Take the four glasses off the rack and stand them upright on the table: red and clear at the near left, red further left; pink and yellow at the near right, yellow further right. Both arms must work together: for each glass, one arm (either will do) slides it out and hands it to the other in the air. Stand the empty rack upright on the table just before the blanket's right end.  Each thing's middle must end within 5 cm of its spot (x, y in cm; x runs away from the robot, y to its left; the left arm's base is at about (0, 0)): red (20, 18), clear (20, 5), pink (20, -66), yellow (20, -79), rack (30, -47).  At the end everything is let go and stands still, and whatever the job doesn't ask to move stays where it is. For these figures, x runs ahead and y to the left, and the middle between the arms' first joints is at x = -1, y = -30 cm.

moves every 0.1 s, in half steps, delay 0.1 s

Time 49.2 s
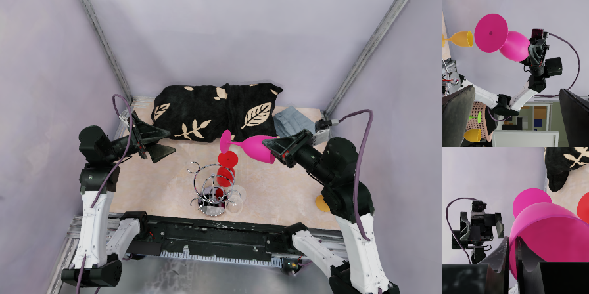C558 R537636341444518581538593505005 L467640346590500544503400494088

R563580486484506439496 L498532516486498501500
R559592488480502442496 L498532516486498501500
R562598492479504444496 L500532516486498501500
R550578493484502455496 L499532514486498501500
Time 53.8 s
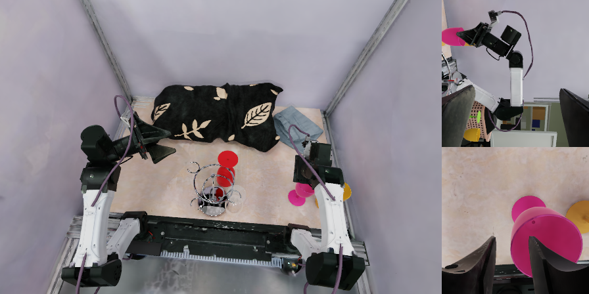C558 R583706345508584554599499488034 L467642347590501544503400497088

R495448466484504503500 L499516506494500501500
R474444462488494503500 L499512506
R453454450486486501500 L499510506
R443458447484482502500 L498510504
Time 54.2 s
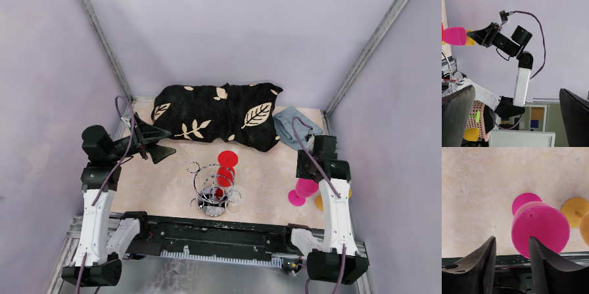C558 R581696345507584553600498490034 L467643348590502544503400499088

R438462442484478502540 L500508502
R438468438484476500540 L500508502
R448480441484480500540 L500508502
R446482439484478498517 L500508502
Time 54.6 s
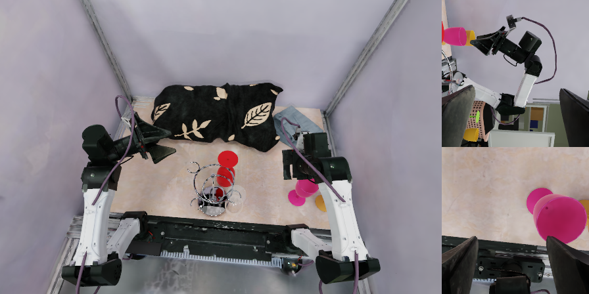C558 R568688340496585552599498511077 L467643348590502545503400499088

R448480439486476497512 L500508500
R461486445488482497500 L500508502
R459484444488480497500 L500506500
R458484442487478495500 L500506500
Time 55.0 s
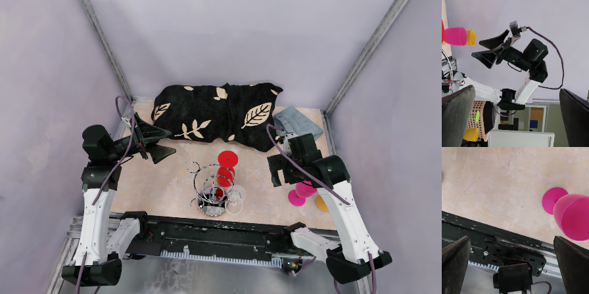C558 R560684335488586550597498526089 L467643348590502545503400499088

R467488449489482495500 L500506500
R463486447491480495500 L500506500
R465488445491480495500 L500506500
R474488454491484495500 L500504500
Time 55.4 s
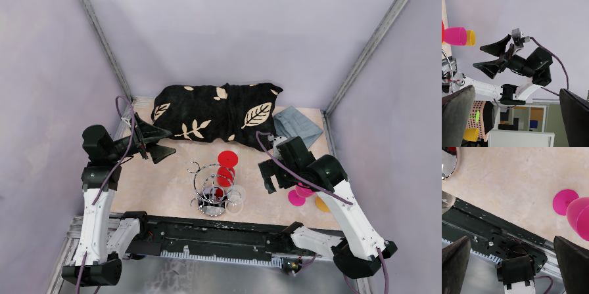C558 R551681329481587546591498541089 L467643348590502545503400499088

R467488453493482495500 L500504500
R467488451493480493500
R474492454493482493500
R470492455493480495500
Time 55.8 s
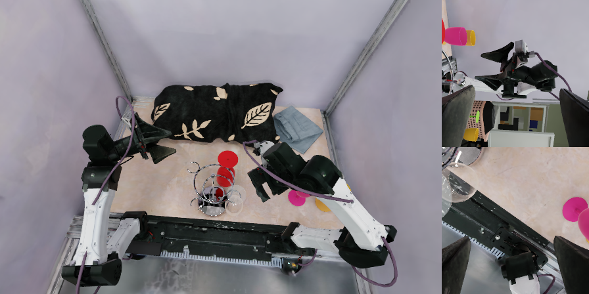C558 R539678322471587541580499559089 L467644348590503545503400500088

R472496458495484492500
R472494458497484492500
R473504466497486492500
R484512477497494492500
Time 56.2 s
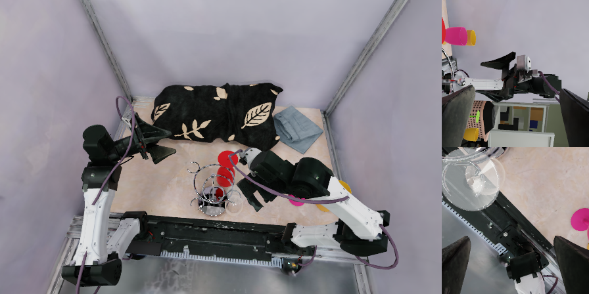C558 R532677316467587536572499569089 L467644348590503545503400500088

R486514483499496494500
R485514485499496494500
R485516491500498496500
R487516495500500496500
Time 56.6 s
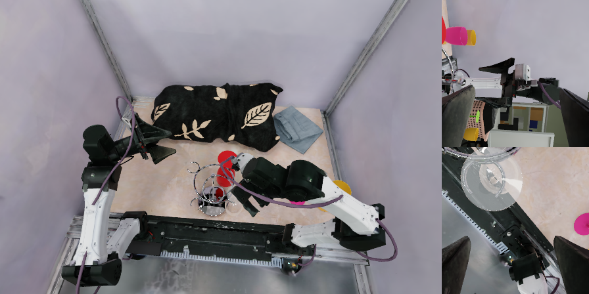C558 R528677313466588534568498573089 L467644348590503545503400500088

R490516497500500496500
R491518495499500494500
R493520495499500492500
R499518494499500492500
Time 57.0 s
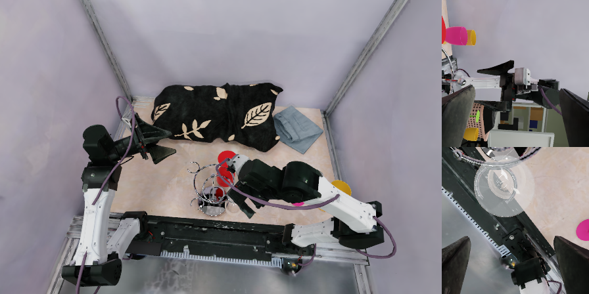C558 R526678313464587534566499575089 L467644348590503544503400500088

R506512495499500492500
R512510497499502494500
R512510499499502494500
R512510499499502494500
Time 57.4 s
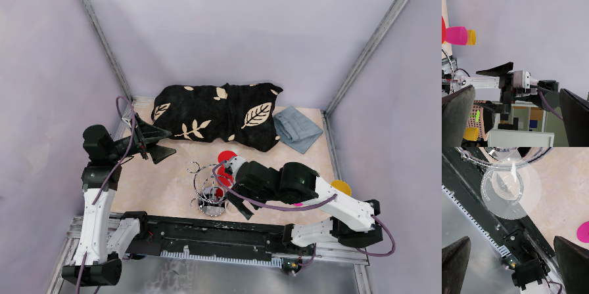C558 R524678312463587533565498576089 L467644348590503544503400500088

R512510499499502494500
R512510499499504494500
R512510499499504494500
R512510499499504494500
R512510501499502494500
R514510501499504494500
R512510501499504494500
R512510501499502494500
R512510499497502494500
R512510499497502494500
R503538508499506492500
R494562517499508490500
R492568519499510490500
R480554522498506496500
R474538523498502502500
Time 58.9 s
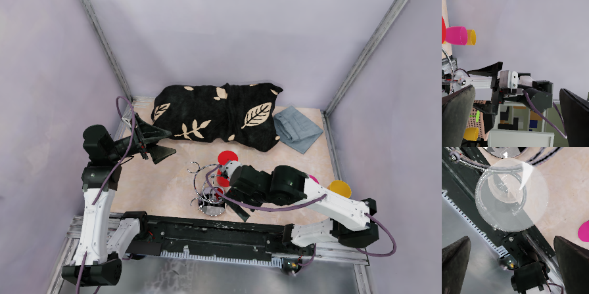C558 R523686313468589532565496576089 L467644348590503544503400500088

R474534521
R475526516
R477516516
R482508518
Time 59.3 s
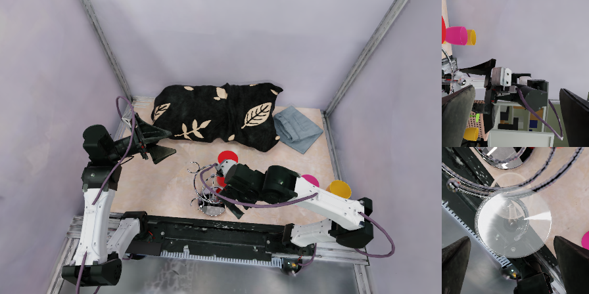C558 R519689316467589533566497575089 L467644348590503544503400500088

R485504515496500500500
R485498513498498504500
R485492513
R485488513
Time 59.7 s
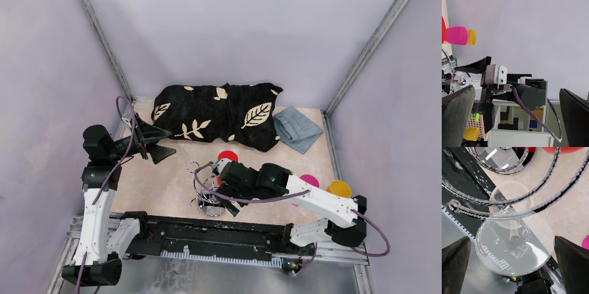C558 R516691318468589532566497575089 L467644348590503544503400500088

R489488511
R491488507502500502500
R496490504
R498490502
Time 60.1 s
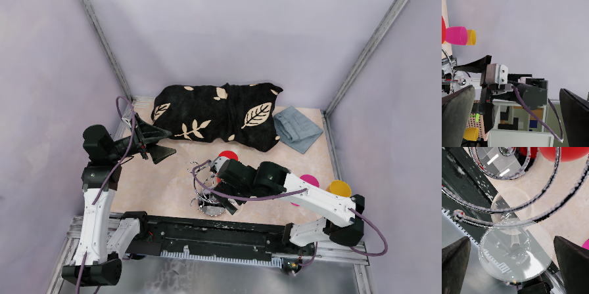C558 R515691319467589532565497576089 L467644348590503544503400500088

R500492504
R500492504
R502492504
R502492504
R502492504
R502492504
R502492504
R502492504
R502496504
R504498502
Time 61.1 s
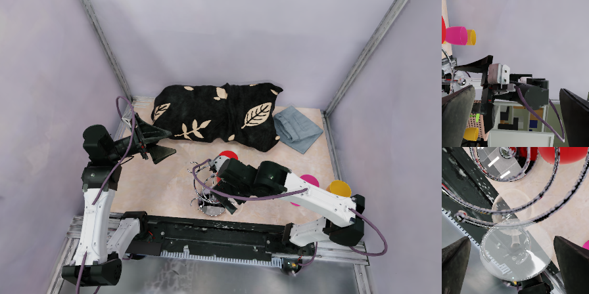C558 R514690320466588533566497575089 L467644348590503544503400500088

R504500502
R504500502
R504500502
R504502502
R504502500
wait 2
R504502502
R504502502
R504502500500500498463
R504502500500500498463
